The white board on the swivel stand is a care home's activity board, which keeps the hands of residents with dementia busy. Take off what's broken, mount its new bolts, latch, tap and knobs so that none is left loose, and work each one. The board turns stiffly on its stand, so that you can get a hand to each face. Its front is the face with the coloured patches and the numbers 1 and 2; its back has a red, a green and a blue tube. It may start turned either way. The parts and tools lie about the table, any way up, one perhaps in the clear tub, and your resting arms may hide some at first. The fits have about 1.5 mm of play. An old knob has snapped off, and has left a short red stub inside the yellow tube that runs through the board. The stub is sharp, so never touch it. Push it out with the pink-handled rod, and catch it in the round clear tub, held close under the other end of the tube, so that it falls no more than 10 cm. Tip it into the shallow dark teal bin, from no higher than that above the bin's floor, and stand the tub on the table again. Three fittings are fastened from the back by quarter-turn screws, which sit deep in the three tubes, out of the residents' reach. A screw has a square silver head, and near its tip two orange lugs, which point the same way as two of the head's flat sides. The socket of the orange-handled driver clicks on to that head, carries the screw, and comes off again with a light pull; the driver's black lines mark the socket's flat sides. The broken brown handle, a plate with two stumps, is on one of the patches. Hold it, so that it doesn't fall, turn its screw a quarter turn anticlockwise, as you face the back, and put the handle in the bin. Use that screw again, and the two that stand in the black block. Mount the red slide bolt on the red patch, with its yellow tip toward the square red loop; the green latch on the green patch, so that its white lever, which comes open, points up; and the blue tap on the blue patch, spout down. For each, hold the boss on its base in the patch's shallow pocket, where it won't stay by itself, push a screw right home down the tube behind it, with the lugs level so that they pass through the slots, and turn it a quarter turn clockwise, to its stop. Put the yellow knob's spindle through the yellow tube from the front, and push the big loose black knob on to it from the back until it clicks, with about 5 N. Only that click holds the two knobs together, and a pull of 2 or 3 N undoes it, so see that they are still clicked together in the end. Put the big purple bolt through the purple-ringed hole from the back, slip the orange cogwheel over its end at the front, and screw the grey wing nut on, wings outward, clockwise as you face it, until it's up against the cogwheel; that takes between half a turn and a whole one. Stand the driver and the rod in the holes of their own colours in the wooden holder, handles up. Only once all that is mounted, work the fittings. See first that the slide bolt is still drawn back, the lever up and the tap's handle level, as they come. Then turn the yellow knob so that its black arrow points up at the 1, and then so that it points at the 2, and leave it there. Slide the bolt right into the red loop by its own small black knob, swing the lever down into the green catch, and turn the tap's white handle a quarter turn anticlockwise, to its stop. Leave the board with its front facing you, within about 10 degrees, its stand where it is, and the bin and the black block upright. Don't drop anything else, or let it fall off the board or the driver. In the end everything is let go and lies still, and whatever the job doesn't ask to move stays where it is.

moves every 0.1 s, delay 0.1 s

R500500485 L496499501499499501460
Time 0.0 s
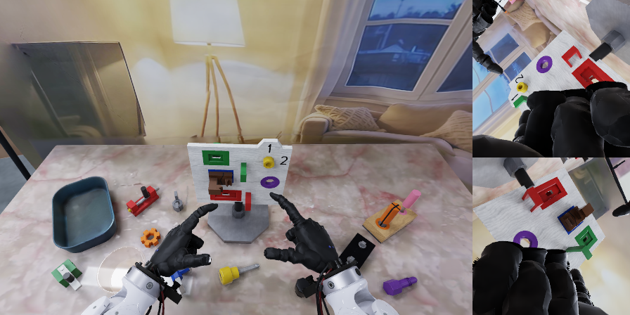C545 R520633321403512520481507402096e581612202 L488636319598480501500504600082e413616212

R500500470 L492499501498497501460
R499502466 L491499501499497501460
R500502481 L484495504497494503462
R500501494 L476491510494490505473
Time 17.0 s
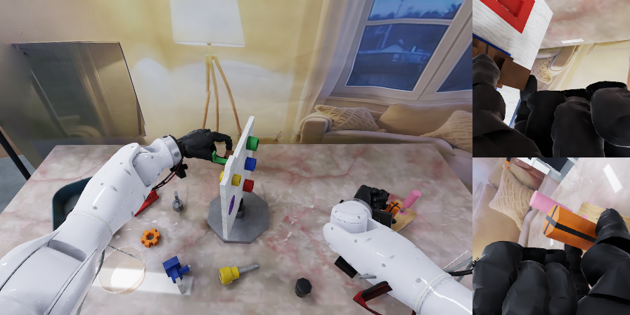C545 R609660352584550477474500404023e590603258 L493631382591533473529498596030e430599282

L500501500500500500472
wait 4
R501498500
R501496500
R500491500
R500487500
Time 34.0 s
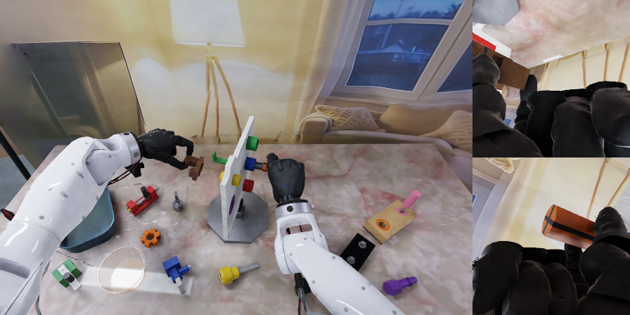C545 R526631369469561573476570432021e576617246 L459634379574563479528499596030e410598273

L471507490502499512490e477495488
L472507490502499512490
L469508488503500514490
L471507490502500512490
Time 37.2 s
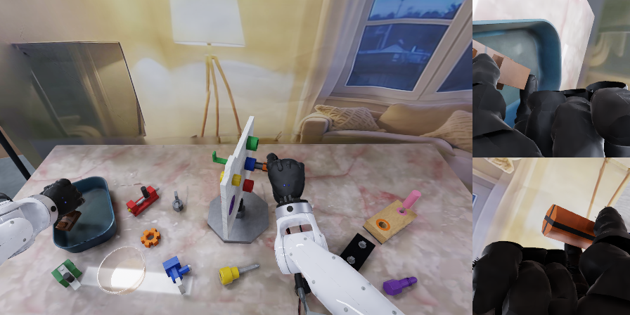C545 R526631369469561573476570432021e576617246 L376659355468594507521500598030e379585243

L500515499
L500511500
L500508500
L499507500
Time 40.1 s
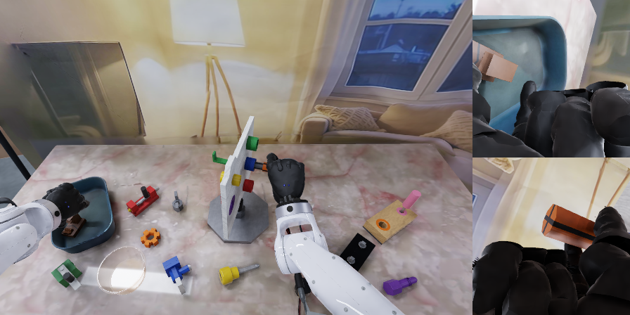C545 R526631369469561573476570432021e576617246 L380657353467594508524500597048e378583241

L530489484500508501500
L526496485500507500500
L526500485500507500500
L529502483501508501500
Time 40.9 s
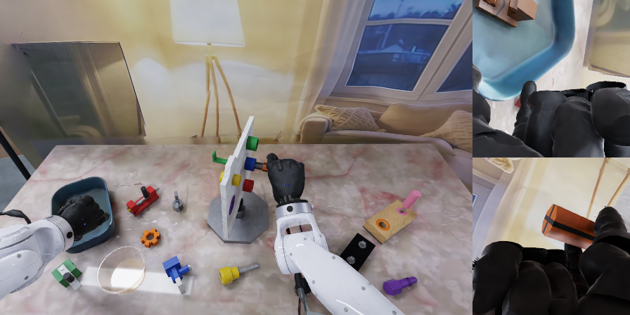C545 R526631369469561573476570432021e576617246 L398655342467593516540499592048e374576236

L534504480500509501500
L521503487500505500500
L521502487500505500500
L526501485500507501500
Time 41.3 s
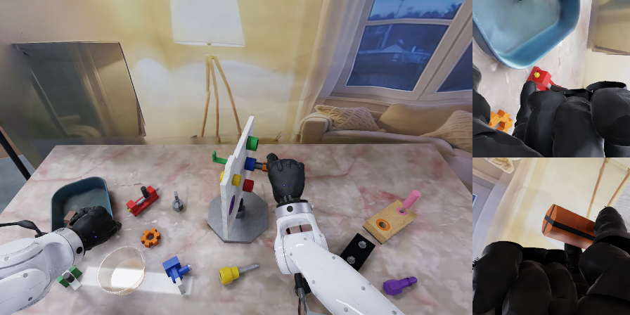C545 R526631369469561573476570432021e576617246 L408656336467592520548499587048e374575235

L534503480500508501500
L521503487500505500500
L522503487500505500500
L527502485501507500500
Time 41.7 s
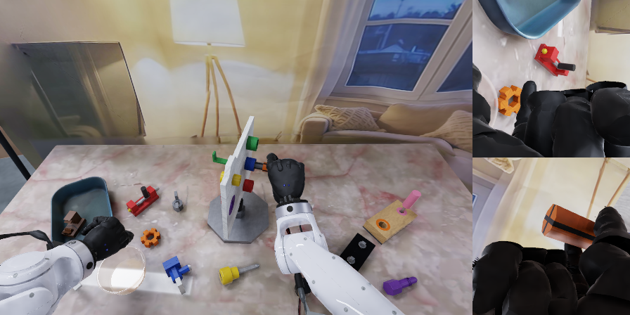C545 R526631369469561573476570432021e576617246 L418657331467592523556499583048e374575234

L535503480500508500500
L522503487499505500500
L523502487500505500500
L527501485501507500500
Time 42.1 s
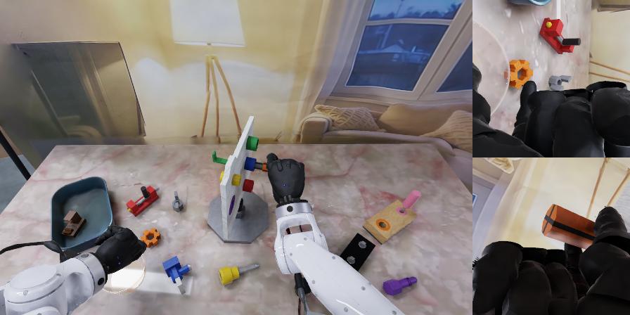C545 R526631369469561573476570432021e576617246 L430657324469591527564499577048e374577233

L535503480500509500500
L522503487499505500500
L522503487499505500500
L527502485500507501500
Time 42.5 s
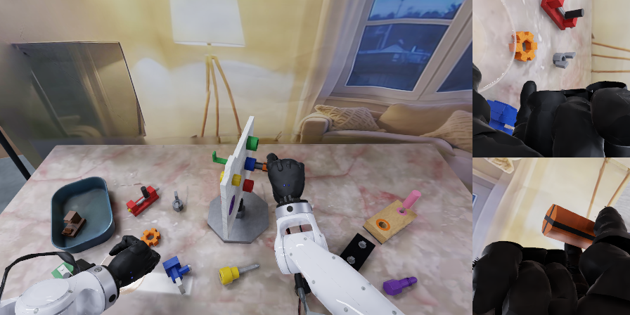C545 R526631369469561573476570432021e576617246 L438658319470591530570499571048e375579233

L534503480500508500500
L522502487500505499500
L522502487500505500500
L527501485500507501500
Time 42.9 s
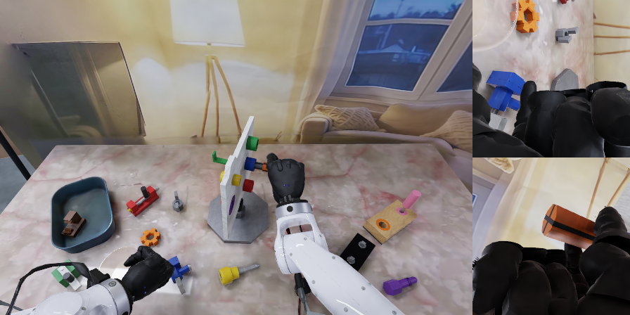C545 R526631369469561573476570432021e576617246 L449659312473590534577500564048e377583232

L533502482500508500500
L522502488500505500500e506512495
L517502489500504500500e505511495
L516501491500504500500
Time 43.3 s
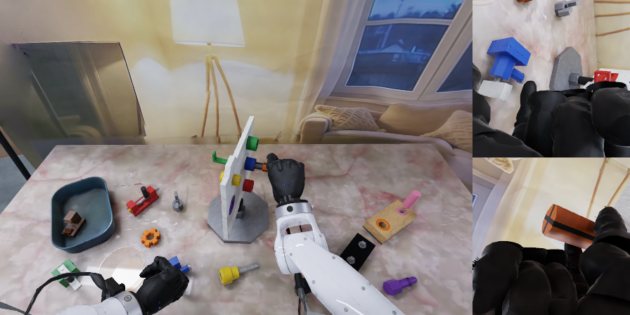C545 R526631369469561573476570432021e576617246 L457660308474590536581500558048e379586231

L517501491500504499500
L514501492500503499500
L511501493499502500500
L509501495
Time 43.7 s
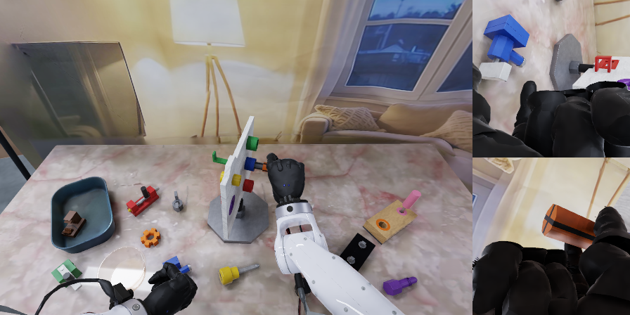C545 R526631369469561573476570432021e576617246 L463660304476590537584500554048e380589231

L508500497500502500500
L507500497
L507500497500502500500
L508499497
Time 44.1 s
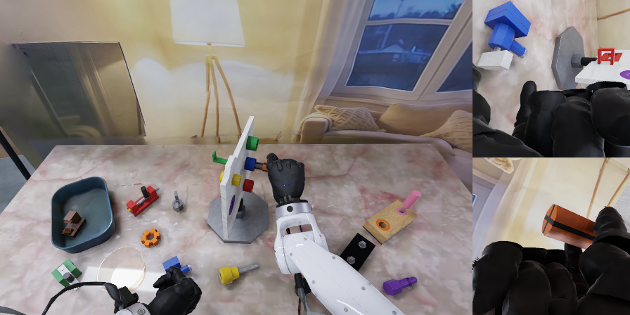C545 R526631369469561573476570432021e576617246 L465660303476590537585501553048e381590231

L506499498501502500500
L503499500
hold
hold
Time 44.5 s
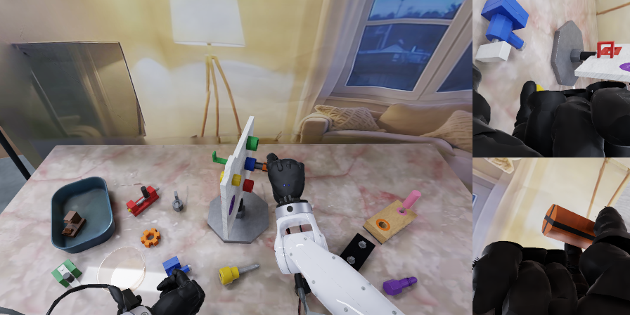C545 R526631369469561573476570432021e576617246 L467660302477590538586500551048e381591231

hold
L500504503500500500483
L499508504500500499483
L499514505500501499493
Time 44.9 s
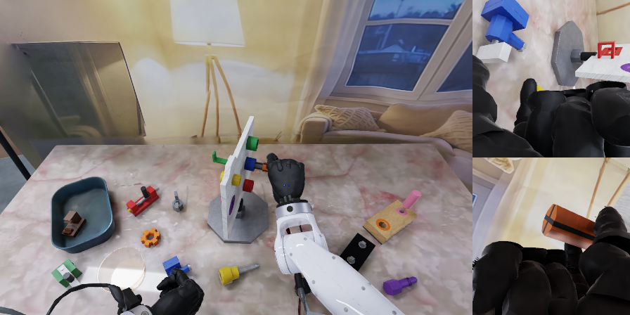C545 R526631369469561573476570432021e576617246 L466661303478590538586499551032e381591231

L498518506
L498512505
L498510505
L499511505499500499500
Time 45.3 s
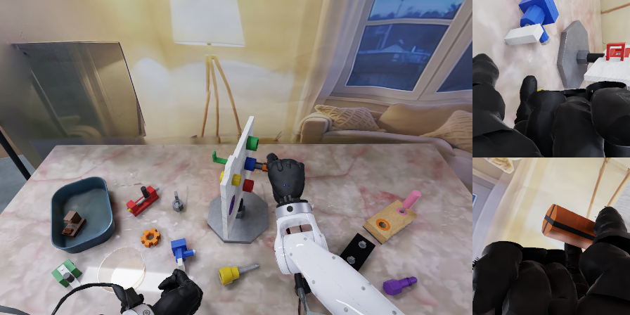C545 R526631369469561573476570432021e576617246 L466667305478590538586499550032e383593231

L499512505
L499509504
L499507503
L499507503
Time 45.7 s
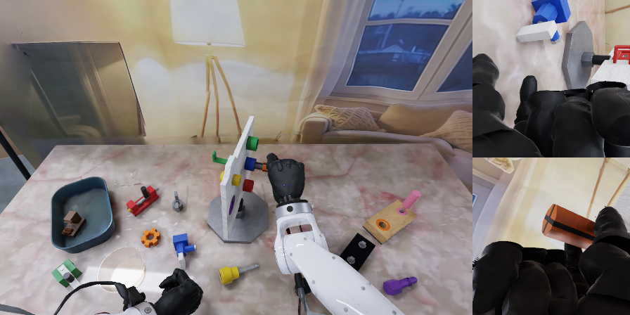C545 R526631369469561573476570432021e576617246 L465671306479590537586499551032e384595232

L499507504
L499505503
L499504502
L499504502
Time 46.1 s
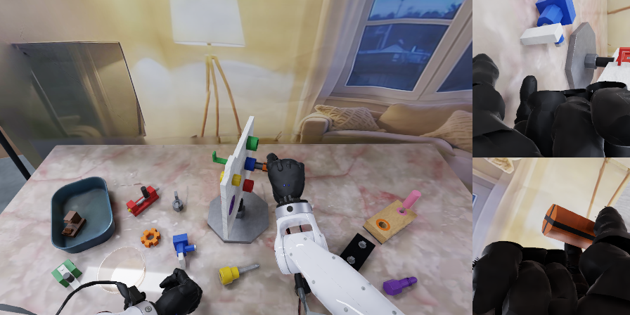C545 R526631369469561573476570432021e576617246 L465673307479590537586499551032e384596232

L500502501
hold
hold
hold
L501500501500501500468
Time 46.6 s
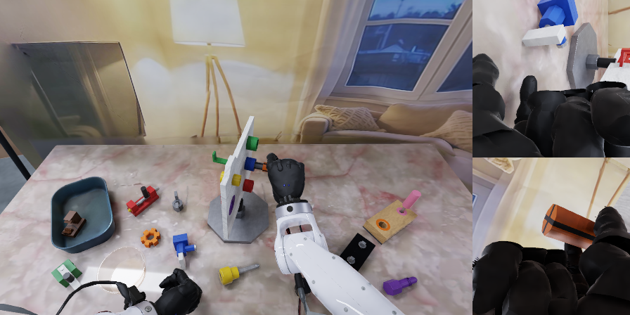C545 R526631369469561573476570432021e576617246 L464673307479590537586499550019e385596232

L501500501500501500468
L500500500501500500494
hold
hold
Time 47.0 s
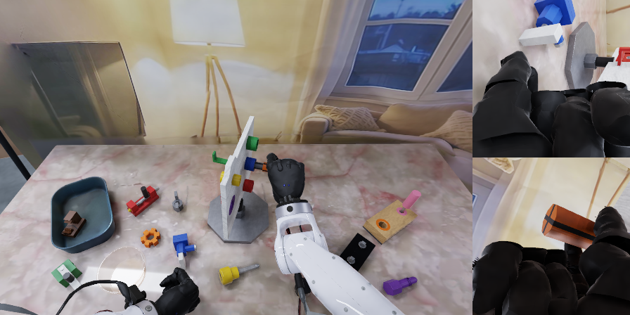C545 R526631369469561573476570432021e576617246 L465673308479590538587499550000e385596232

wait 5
L500500500500500500533
L500500500500500500533
L500500500500500500521
hold
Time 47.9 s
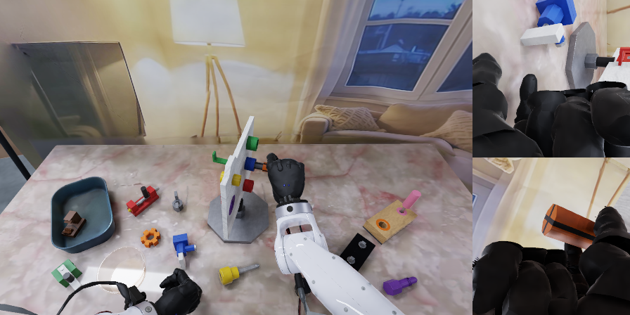C545 R526631369469561573476570432021e576617246 L465673308479590538587499550029e385596232

hold
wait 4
L500492507500506500500
L499484514500513500500
L496477522501515500500
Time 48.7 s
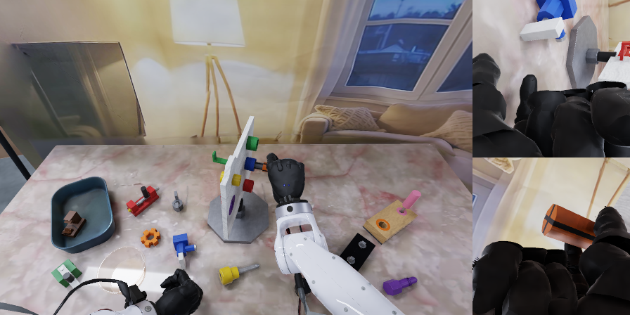C545 R526631369469561573476570432021e576617246 L465671308483591538591499542029e383594234

L496475523502514500500
L497476522502514500500
L496477522502515501500
L496485516502508501500
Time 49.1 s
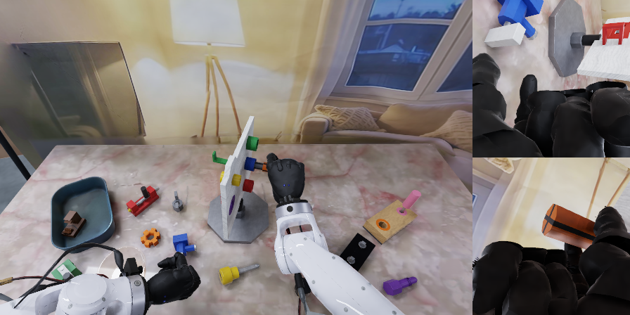C545 R526631369469561573476570432021e576617246 L465662316493590542598498520029e380589238

L496493510
L499499502
L499499502
L499499501
L499499501
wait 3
L499503502
L499506504
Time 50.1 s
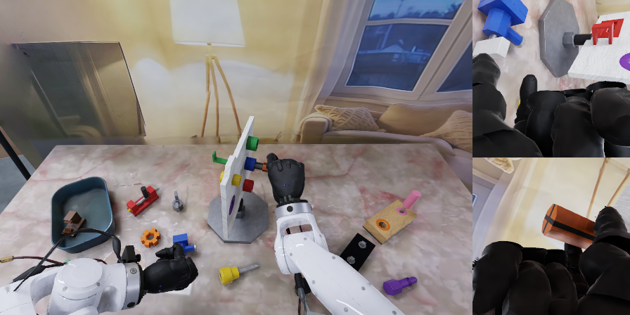C545 R526631369469561573476570432021e576617246 L464662318492590543598499520029e381588240

L499512506
L499516507
L499512504
L499510504
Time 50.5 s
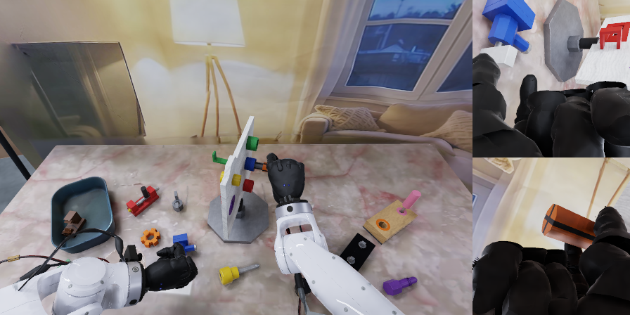C545 R526631369469561573476570432021e576617246 L463666320492590543598499520029e382591241

L500510504
L499511504
L500509503
L500508503
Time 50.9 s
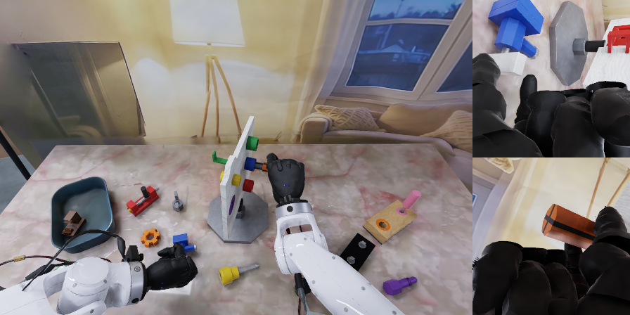C545 R526631369469561573476570432021e576617246 L463670322492590543598499520029e383592242

L501507503
L501507503
L501504501
L501504501
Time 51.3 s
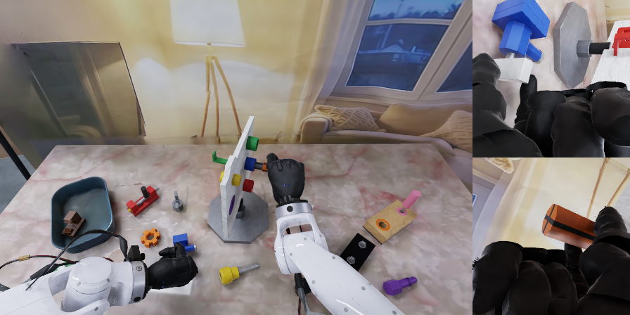C545 R526631369469561573476570432021e576617246 L463672323492590543598499520029e385594242

L501504501
L501503500
hold
hold
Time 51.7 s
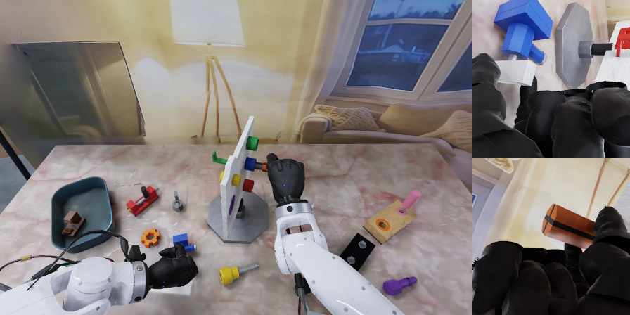C545 R526631369469561573476570432021e576617246 L463673323493590543598499520030e385594242

hold
L501500500499500500469
L500500500499500500469
L500500500500500500495
L500500500500500500495
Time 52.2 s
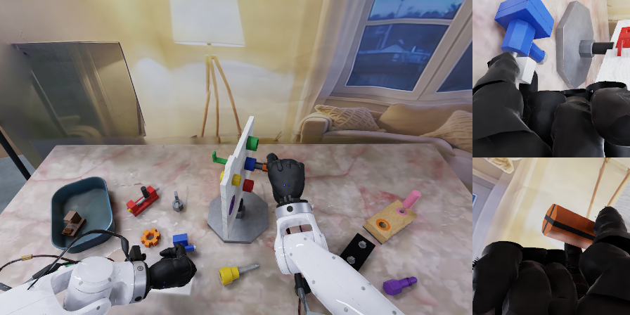C545 R526631369469561573476570432021e576617246 L463673323493590543598499520008e385594243

L500500500500500500495
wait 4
R502500500 L500496500
R505500499 L500492500
R508500498 L498483501500499499495
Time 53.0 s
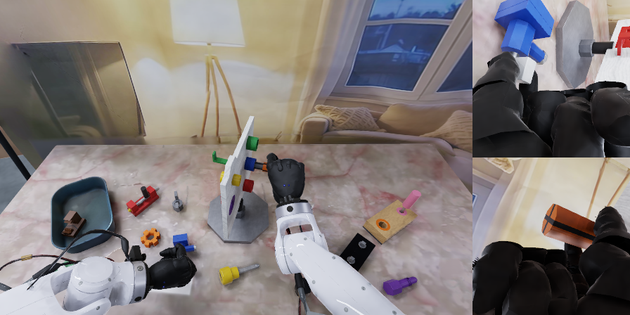C545 R526631369469561573476570432021e577616246 L463672323493590542598499520008e384593242

R509500498 L495476501499498498495
R508500498 L488471501498496494495
R508500498 L483470500498495491495
R506500499 L476472500497493489495
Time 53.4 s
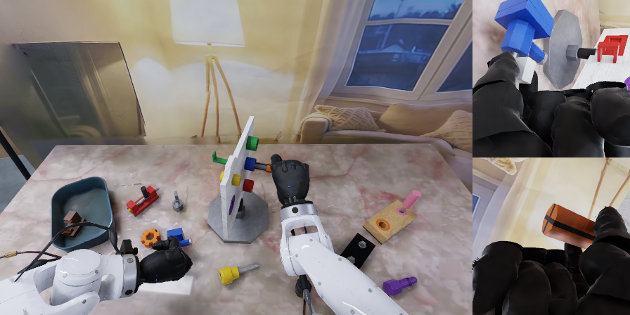C545 R529631368469561573476569432021e579616245 L459662323498592539596492525008e380587240

R503500500 L472475499495492487495
L480485499497494492495
L479485499498494492495
L477479497496492487495
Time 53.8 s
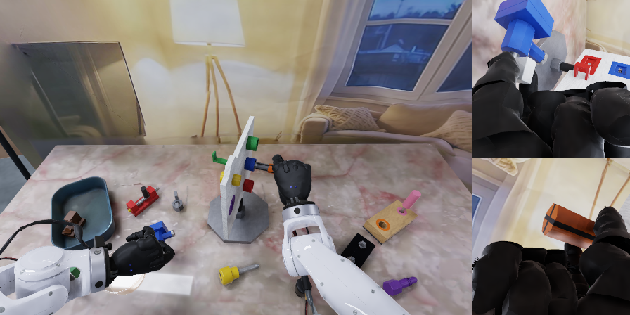C545 R529631368469561573476570432021e579616244 L451654323509594534591478536008e375579237

L479485499497494492495
L480486499497495492495
L478480498495492487495
L480486500497494492495
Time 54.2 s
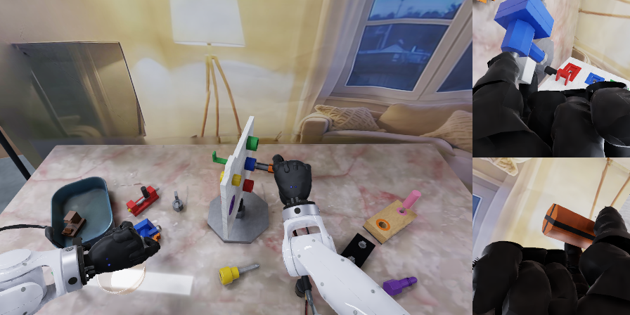C545 R529631368469561573476569432021e579616244 L441646323522593530581466547008e373571235

L483488500497494492495
L483484501496492487495
L481484504495490486495
L484487504494489486495
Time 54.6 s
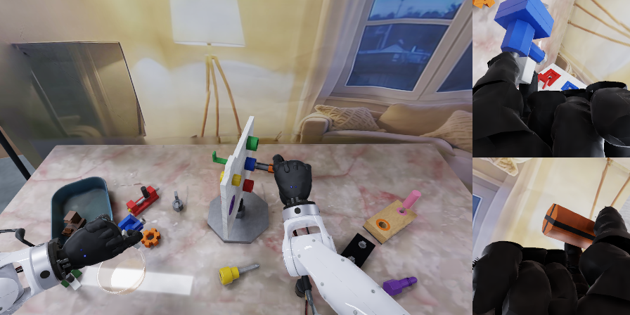C545 R529631368469561573476569432021e579616244 L435640324534590528569456558008e371564233

L487487504495489486495
L489487504495490487495
L490487504495490486495
L491486504495490485495
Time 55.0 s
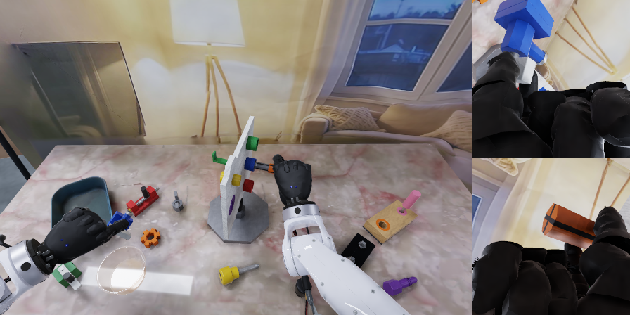C545 R530631368469561573476569432021e579616244 L429634326549583527545449573008e371560233

L491487504495490486495
L492488504495490486495
L493488505494490486495
L495489505494490486495
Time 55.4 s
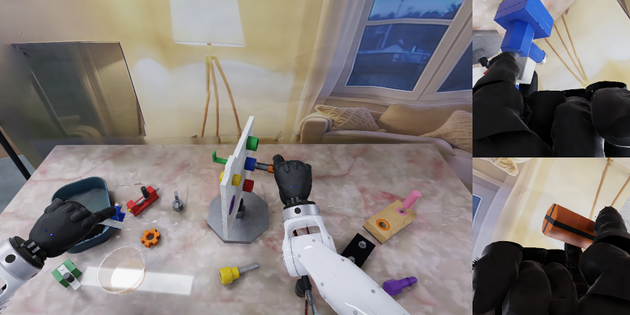C545 R530631368469561573476569432021e579616244 L426630329560574529525448582008e370558233

L498490505494490486495
L500491506493490486495
L501492506493490486495
L501491507493490486495
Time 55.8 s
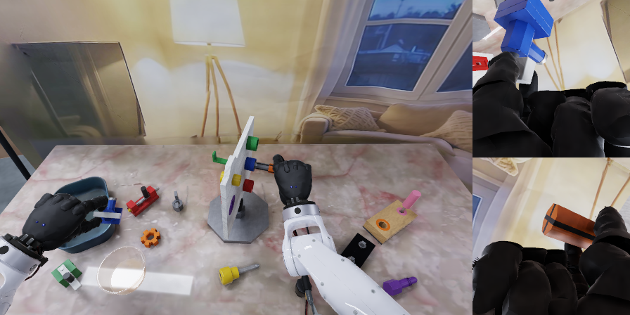C545 R530631368469561573476569432021e579616244 L424626332570563533498456590008e370557233

L501493505496494492495
L502493505497495493495
L500493505496493491495
L501492506497494491495
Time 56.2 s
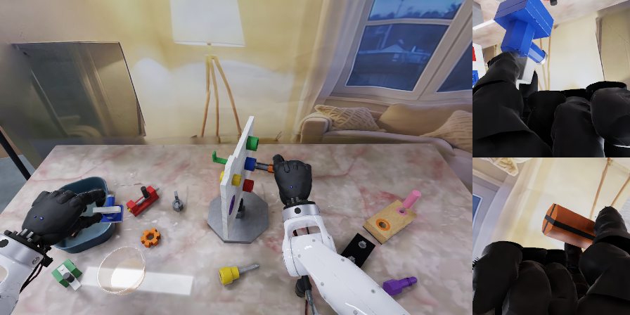C545 R530631368469561573476569432021e579616244 L424624333574557536485462591008e370557233

L501492506497494492495
L501492506496494492495
L502492505496494491495
L502494504498496494495
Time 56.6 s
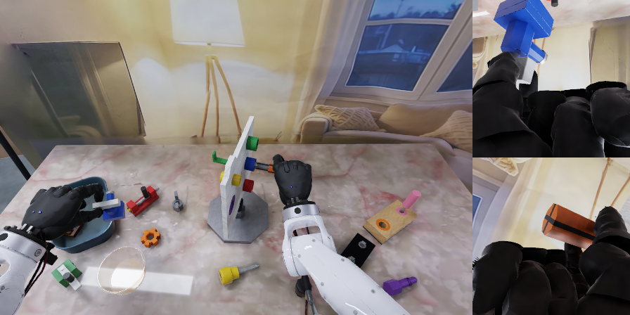C545 R530631368469561573476569432021e579616244 L424622336577550540472470591008e370556233

L502496502
L501497501
L501498501
L501498501
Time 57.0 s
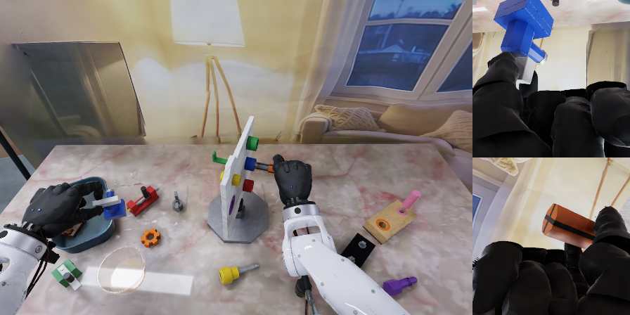C545 R530631368469561573476569432021e579616244 L424622336577549540471471591008e370556233

L501498501
hold
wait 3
L501497503496496494495
L502495507493491488495
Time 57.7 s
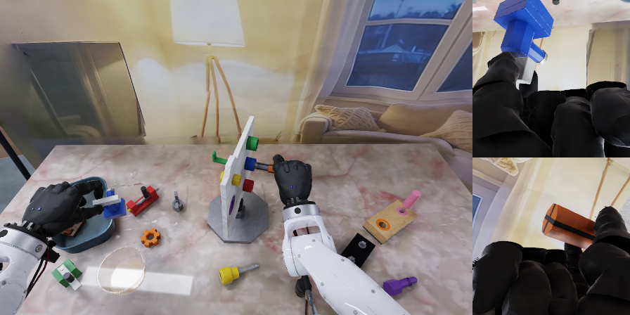C545 R530631368469561573476569432021e579616244 L424621336578547541468474591008e370557233

L505493510492491487495
L507494511492491486495
L508493512492491486495
L509494512491492486495
